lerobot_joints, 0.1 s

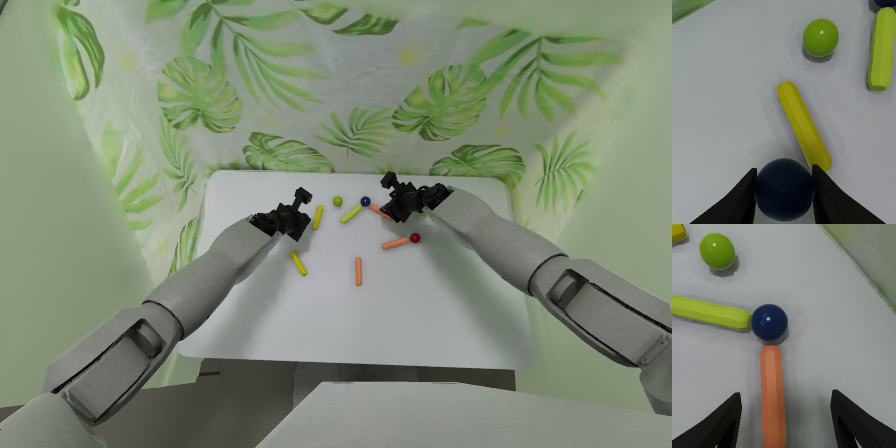R joints -30 -23 61 50 -24 -13 23, 616 -85 65, 37 50 -78, 81 -59 0, 56. L joints 18 32 -52 -65 31 19 10, 567 173 61, 49 -37 -79, -62 -79 -1, 34. Torso joints -50. Base. Head 0 66. Camera 159 63 984, 39 1 -92, 0 -100 -1
{"right_j1.pos": -29.9, "right_j2.pos": -23.5, "right_j3.pos": 61.4, "right_j4.pos": 50.4, "right_j5.pos": -24.2, "right_j6.pos": -13.5, "right_j7.pos": 23.1, "right_grip.pos": 62, "left_j1.pos": 17.9, "left_j2.pos": 32.3, "left_j3.pos": -52.1, "left_j4.pos": -64.6, "left_j5.pos": 30.8, "left_j6.pos": 18.9, "left_j7.pos": 10.1, "left_grip.pos": 38, "t1.pos": -49.7, "forward.pos": 0.0, "left.pos": 0.0, "turn_left.pos": 0.0, "pan.pos": 0.0, "tilt.pos": 66.1}

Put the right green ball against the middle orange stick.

{"right_j1.pos": -27.7, "right_j2.pos": -26.2, "right_j3.pos": 59.9, "right_j4.pos": 54.6, "right_j5.pos": -25.7, "right_j6.pos": -15.9, "right_j7.pos": 20.7, "right_grip.pos": 65, "left_j1.pos": 18.5, "left_j2.pos": 31.1, "left_j3.pos": -53.6, "left_j4.pos": -65.0, "left_j5.pos": 29.8, "left_j6.pos": 18.9, "left_j7.pos": 10.8, "left_grip.pos": 26, "t1.pos": -49.7, "forward.pos": 0.0, "left.pos": 0.0, "turn_left.pos": 0.0, "pan.pos": 0.0, "tilt.pos": 66.2}
